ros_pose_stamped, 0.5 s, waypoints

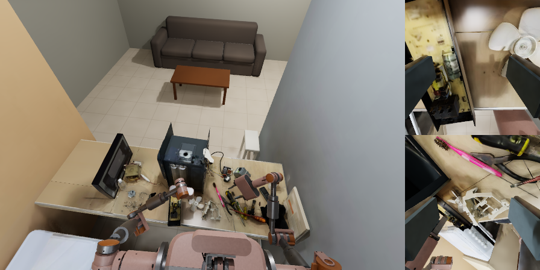R 457 -133 171, 3 56 -83, -67 -60 -44, 66. L 423 189 95, 9 -1 -100, -6 -100 0, 66. Camera -68 56 1307, 66 3 -75, 7 -100 2
right_pose: {position: {x: 0.4568, y: -0.1329, z: 0.1710}, orientation: {x: -0.891, y: 0.345, z: 0.091, w: 0.281}}
right_gripper: {position: 0.0657}
left_pose: {position: {x: 0.4230, y: 0.1894, z: 0.0945}, orientation: {x: 0.999, y: -0.031, z: 0.044, w: 0.003}}
left_gripper: {position: 0.0659}

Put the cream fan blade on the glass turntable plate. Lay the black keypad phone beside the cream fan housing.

right_pose: {position: {x: 0.4553, y: -0.1323, z: 0.1693}, orientation: {x: -0.890, y: 0.346, z: 0.090, w: 0.282}}
right_gripper: {position: 0.0662}
left_pose: {position: {x: 0.4151, y: 0.1052, z: 0.0923}, orientation: {x: 0.999, y: 0.020, z: 0.050, w: -0.001}}
left_gripper: {position: 0.0658}
